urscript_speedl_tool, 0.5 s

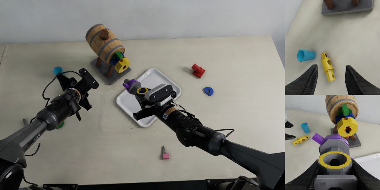R 1 643 318, -59 38 71, 80 16 58, 38. L -254 710 383, -15 74 66, 59 60 -54, 40. Camera 857, 0 90 44, 100 0 0

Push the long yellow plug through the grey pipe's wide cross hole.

speedl(in_tool([0.000, 0.000, 0.000, 0.00, 0.00, 0.00]), a=5) # right
rq_move(190) # right
speedl(in_tool([-0.060, -0.001, 0.069, 0.17, -0.56, -0.34]), a=5) # left
rq_move(154) # left
